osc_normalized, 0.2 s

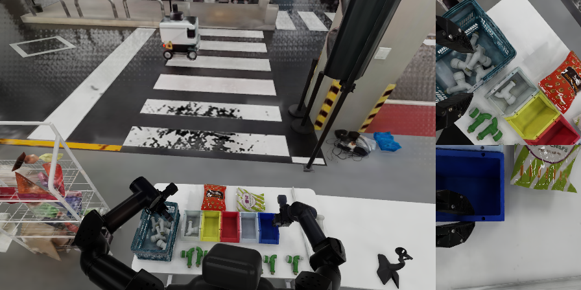R 496 -325 67, 18 0 -98, -2 -100 0, 10. L 454 335 245, 14 -10 -99, -67 -74 -2, 75. Camera -100 46 1386, 70 1 -72, 3 -100 1

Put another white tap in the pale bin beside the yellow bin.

[0.000, 0.000, 0.000, 0.000, 0.000, 0.000, 1.00, 0.041, 0.029, -0.049, -0.027, -0.002, 0.130, -0.50]
